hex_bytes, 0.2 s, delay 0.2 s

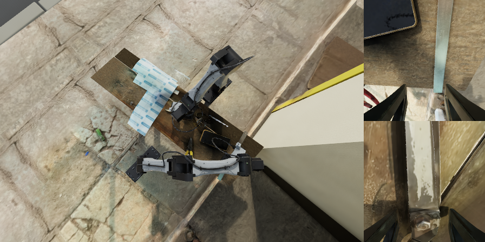R 49 1039 239, 0 100 0, 19 0 98, 59. L 250 962 -45, -1 100 0, 85 1 -53, 47. Camera 1077, 1 98 18, 100 -1 0

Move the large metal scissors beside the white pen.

7FB8038007FB8097F0AC4800800800800800800839
